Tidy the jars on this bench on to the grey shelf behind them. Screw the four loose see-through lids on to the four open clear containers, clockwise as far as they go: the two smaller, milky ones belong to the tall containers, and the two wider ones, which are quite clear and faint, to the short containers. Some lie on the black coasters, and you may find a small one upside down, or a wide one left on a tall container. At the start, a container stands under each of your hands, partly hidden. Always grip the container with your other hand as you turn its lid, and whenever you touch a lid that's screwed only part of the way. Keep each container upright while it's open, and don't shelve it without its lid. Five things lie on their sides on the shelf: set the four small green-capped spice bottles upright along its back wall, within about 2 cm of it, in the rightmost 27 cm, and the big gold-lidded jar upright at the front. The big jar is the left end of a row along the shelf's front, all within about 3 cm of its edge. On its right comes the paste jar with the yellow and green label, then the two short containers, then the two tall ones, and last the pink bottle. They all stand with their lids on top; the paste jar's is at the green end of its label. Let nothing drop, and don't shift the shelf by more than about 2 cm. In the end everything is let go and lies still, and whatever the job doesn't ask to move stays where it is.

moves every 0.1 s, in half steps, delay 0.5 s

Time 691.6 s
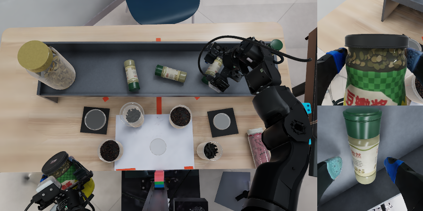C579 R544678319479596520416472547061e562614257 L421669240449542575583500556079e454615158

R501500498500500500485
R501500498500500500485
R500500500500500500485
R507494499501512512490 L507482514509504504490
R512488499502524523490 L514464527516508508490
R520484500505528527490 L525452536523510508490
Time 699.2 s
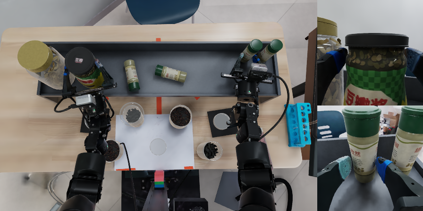C579 R571671330514507599599500486037e557643231 L440648313482447583598500521080e449649223

R504496502
R498492481 L502500487
R492488461501498498500 L506498474
R481478460500492491500 L508496464
R476466471501486485500 L507494461
R466450484502478477500 L509492458
R458444491502472472500 L506490454497500501500
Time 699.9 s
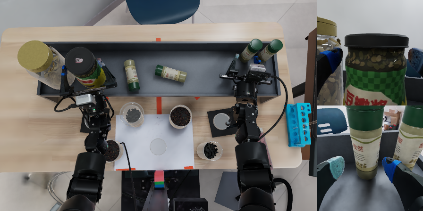C579 R570672329513508599599500487055e558644228 L440648313482447583598499520094e449650221

R454448494502470472500 L506490454495502502500
R453448496501470474500 L505490456495504502500
R453454496499472473500 L505490462490506502500
R453454496500470471500 L503490466486506502500
R453460496502470472500 L502488472486506502500
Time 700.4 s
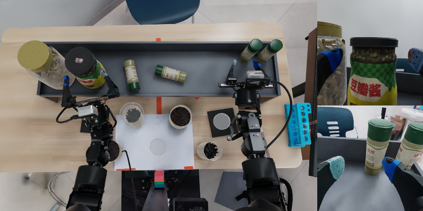C579 R564664323501507600599485500055e565643219 L443647303482448584598499520094e448651211

R455460497503470470500 L500490478488508503500
R454464498502470472500 L497490483487508505500e466480469
R455468497504472473500 L496494485485508504500
R456476495505472471500 L496492485486508502500
R456482495505470471500 L499496484485508499500
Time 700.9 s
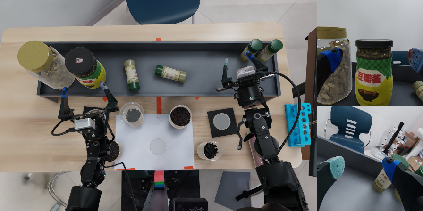C579 R553653321478510597589462524056e572637218 L444646295486457589599501516094e444649199

R459488494506470474500 L496496485486508502500
R460492492506470474500 L495496487486508502500
R459504489506470474500 L493496486486506502500
R460508492506472474500 L496498485486508502500
R460516490506472474500 L497502483486508502500
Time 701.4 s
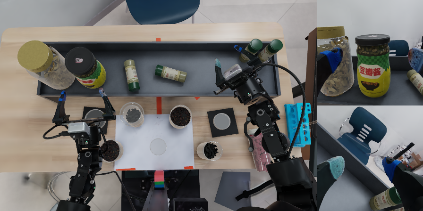C579 R542647320458516589568441543056e577632221 L444646291494470595600505508094e437644192

R461518488507470475500 L496504480486508502500
R461524488506470474500 L497506479486508502500
R461526488506472474500 L497508479486508502500
R459522489507472475500 L499510479486510502500
R459522487507470475500 L498510477486510502500
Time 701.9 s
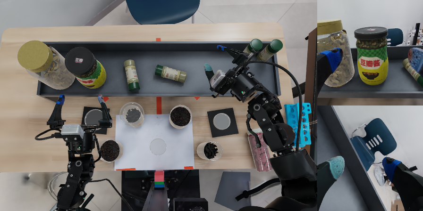C579 R532647318442523578543427553056e578629225 L443646288500482598600507501094e432640187

R460520490506470474500 L498510477485508504500
R460518490506472474500 L498512477485508504500
R460512490507472475500 L500510478486510502500
R459512489506472474500 L497510479486510502500
R460510492506472474500 L499510479486508502500
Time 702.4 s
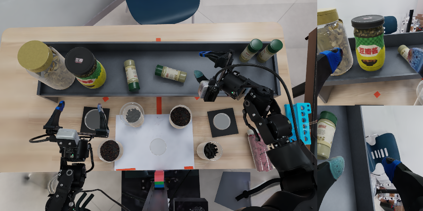C579 R522653314430534563510417555056e577628231 L443649283508495600599508493094e427633182

R458506491506472474500 L499510479485508504500
R460506490506472474500 L500508480486510502500
R460506490506470474500 L498506481486510502500
R460508492507472472500 L498506481486510502500
R460506492507472472500 L500506482485508504500
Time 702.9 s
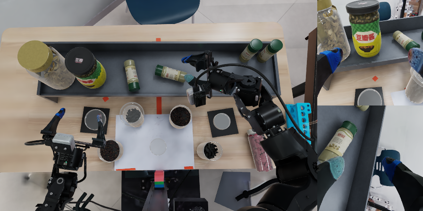C579 R511658311426549545473416548056e574626239 L442653277516510598598508483094e422625179

R459508489506472474500 L500508480485508504500
R462508491507472472500 L500506480486510502500
R463510489505472471500e466474539 L500508480484510501500
R460508490507472472500 L500508482486510502500
R462512491507472472500 L500508480486510502500e502486490
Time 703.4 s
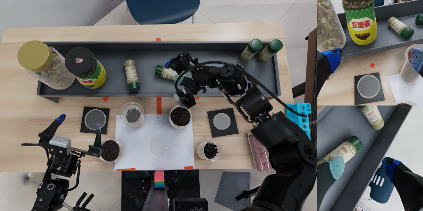C579 R503660308429563532446423535056e569623247 L442656272522522595597507476094e419618178

R461512488505472471500 L499510479486508502500e509490486
R463512489506474469500 L498508481486508502500
R463510489507474470500e445494523 L500508482486508502500
R478506494504484482500e464504510 L501502489493506501500e513504486
R478502496502490487500 L502500492495504502500e519514483
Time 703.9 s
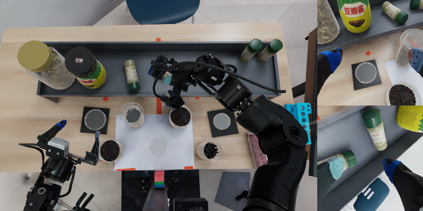C579 R492663305441579518421439512056e560618256 L442659267531536588594504466094e417612177

R482506496502490486500 L497498496497502501500
R477502493505486485500 L499496497497504501500
R483502494503488488500 L499500497
R491502500503492488500 L499502497496502503500e519516487
R491502500503492488500 L499502497e523522484
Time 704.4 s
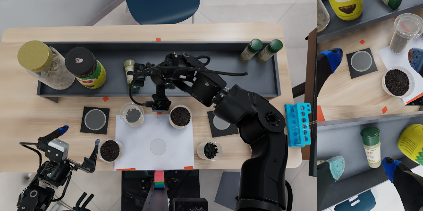C579 R485666302456589512410456495056e549615262 L442662262534546582592501461094e418610174

R487500498502492490500 L496496500500500500500
R486502498502492490500 L498496499497502501500
R489502499502494490500
R496500500501496494500 Le512512493
L502496501e514514493
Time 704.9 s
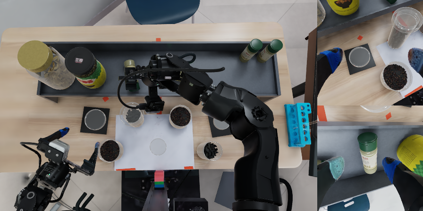C579 R481667301464593511407466485056e544613264 L442663261536549579591500458094e420611173

R503498504 L500492504
L498496504
hold
hold
hold
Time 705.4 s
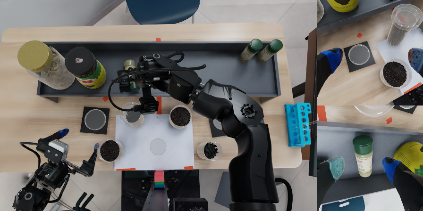C579 R478667300469595510406472480056e539611265 L442663260537551578591500458094e422613171

hold
hold
hold
R496520503500498500506
R494536504500498500506
R496536500
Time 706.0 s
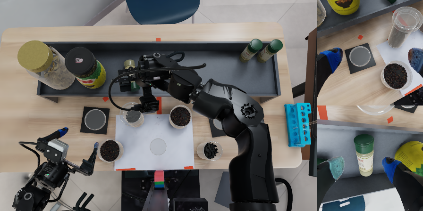C579 R478667300470595510406472480056e539611265 L442662261537550578591500457094e423614171

R495530497
R493524501
R492524498
R494520499
R496514500
R496514500
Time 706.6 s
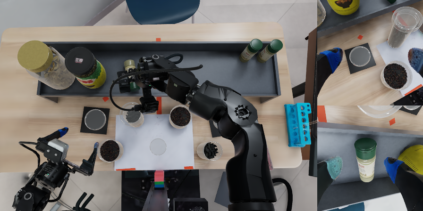C579 R478672301470595510406472479061e536613264 L442662261537550578590500457094e423614171

R496514500
R494518499
R494514499
R496510498
R498504499
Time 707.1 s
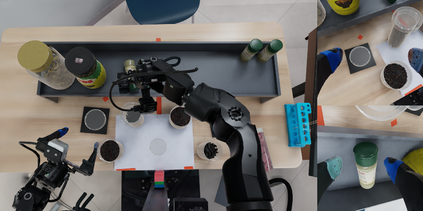C579 R477676301470595510406472479061e534615263 L442662261537550578590500457094e423614171

hold
R497502496
R497502496
hold
hold
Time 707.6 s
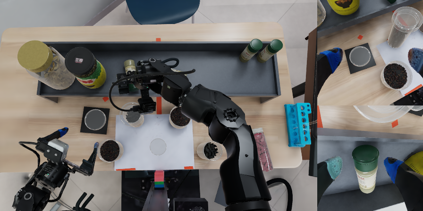C579 R476678302470595510406472480061e532616263 L442662261537550578590500457094e423614171

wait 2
R498500499500498500460
R500500500500498500460
R500500500500500500472
R502500501500500500485
R502500501500500500485
R500500500500500500485
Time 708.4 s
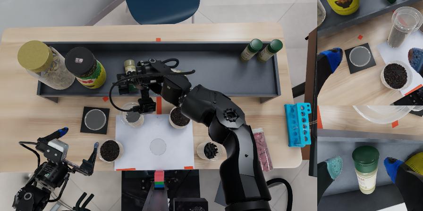C579 R476679301470595510406472479054e532616263 L442662261537550578590500457094e423614171

R506478505498512513490
R515456511498522523490
R522446515500528529490
R517446515503526530490
R514454504500524533490
R518460504500526533490
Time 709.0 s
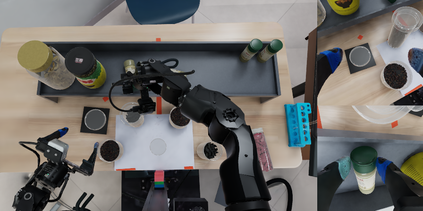C579 R476678301468594509407470481036e535617262 L442662261537550578590500457094e423614171

R523464507501528531490
R522466506502526529490
R522468506501526531490
R523472507501526531490
R530476507502528529490
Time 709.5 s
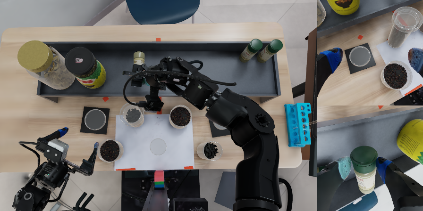C579 R481668304450585518414449501036e548620260 L442662261537550578590500457094e423614171

R527476508502526529490e538516462
R527478508503526532490e537510464
R531480510503528530490
R531484508502528529490
R529484509502526529490
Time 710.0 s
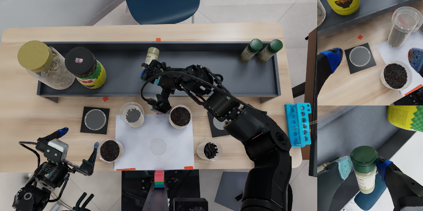C579 R488662306436569533434428523036e560628250 L442662261537550578590500457094e423614171

R532484513503526530490
R533484514503528530490
R534486512502528529490
R533488509502528529490e514508467
R532488511503528530490e511508468
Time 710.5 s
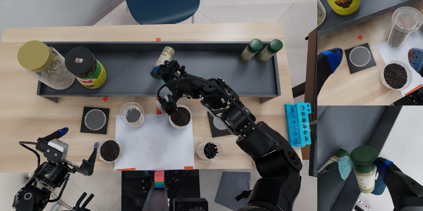C579 R495659307430552549462415536036e566632240 L442662261537550578590500457094e423614171

R533490509502528529490
R531490508501528531490
R531488508502528529490
R531488506503528530490
R531488506503526532490
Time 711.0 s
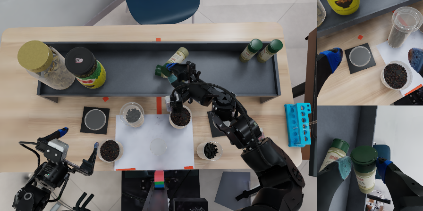C579 R504657310433534566494409541036e569636230 L442662261537550578590500457094e423614171

R531490504501526531490
R533492505501528531490
R533492505501528531490
R530490503501528531490
R533492505502528529490
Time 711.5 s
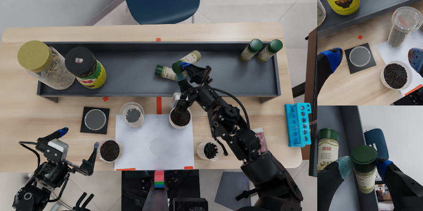C579 R511656311443520580523411539036e568639223 L442662261537550578590500457094e423614171

R533490505503528532490
R534492507501528531490
R536492508500528529490
R537492511500528529490
R538494513501528531490
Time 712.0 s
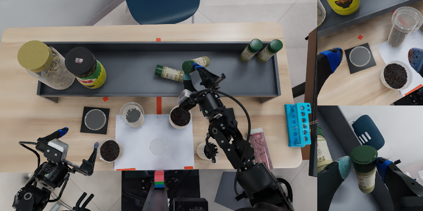C579 R520656312462508592556423530036e564643216 L442662261537550578590500457094e423614171

R539494516501528531490
R541494517500528529490
R542494520500528529490
R543492522500528529490
R543490527500530529490
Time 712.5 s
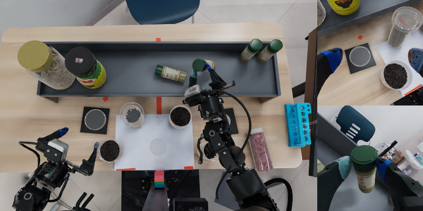C579 R528655314481503598578440516036e559646213 L442662261537550578590500457094e423614171

R544490528500530529490
R544490529500528529490
R545492530500528529490
R545492532500530529490
R541494530499528526490
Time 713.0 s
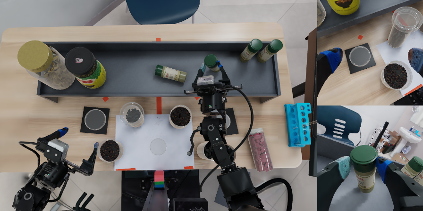C579 R538656318507504600593464495036e550649214 L442662261537550578590500457094e423614171

R527492522501518516490
R523494517502514514490
R523498517500514513490
R525496518500514513490
R517494515502512510490
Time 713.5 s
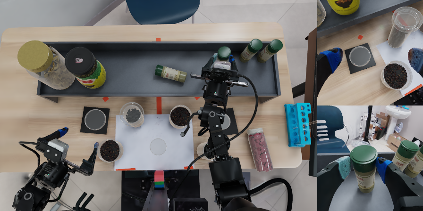C579 R548657325529512595595487472036e543650221 L442662261537550578590500457094e423614171

R511500510503508508490
R507504508502504505490
R508506506
R508508506501504503490
R505512504
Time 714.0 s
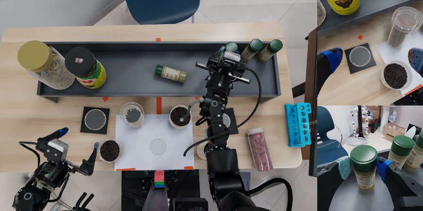C579 R553658328538517591592497462036e540649226 L442662261537550578590500457094e423614171

R504510502
R502508501
R503508499
R503508499
R503508499
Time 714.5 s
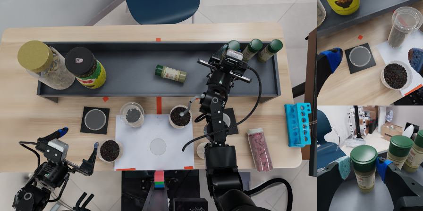C579 R555658330540515590592499460036e539649228 L442662261537550578590500457094e423614171

R503506499
R501506498
R501506498
R501506498
R500506500
R500506500
R498506499
R499506497
R498504499
R498504499
R498504499
R498504499
R498504499499500502527
R498504499499500502527
R500498500503500499520
R502476505508500497500
R502480505505500498500
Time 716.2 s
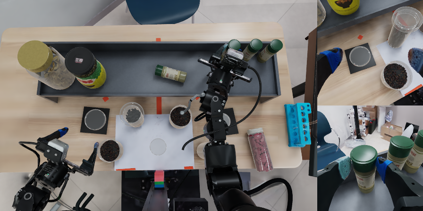C579 R555658330540515590591500459036e539649228 L442662261537550578590500457094e423614171

R502484505
R501490503
R488492479501500498500
R477490456497498496500
R465496457488488492500
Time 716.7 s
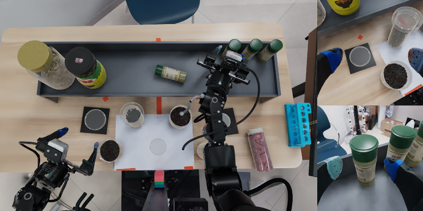C579 R555661329540519590591500459061e538649228 L442662261537550578590500457094e423614171

R459496470483480490500
R461494484480474486500
R459494489479472483500
R460500492477470483500
R461500495476470484500
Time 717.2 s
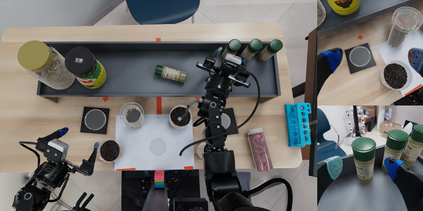C579 R551659324539520590592497461061e540650224 L442662261537550578590500457094e423614171

R462498495475472484500
R462494495477472483500
R461496495479472483500
R461500493477472483500
R461500495477470483500
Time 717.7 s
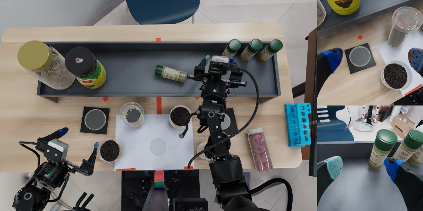C579 R542660321521535591597480486061e546649222 L442662261537550578590500457094e423614171

R461500495477470483500
R461502493475472484500
R462502491475472484500
R463502494477472483500
R464506492477472483500
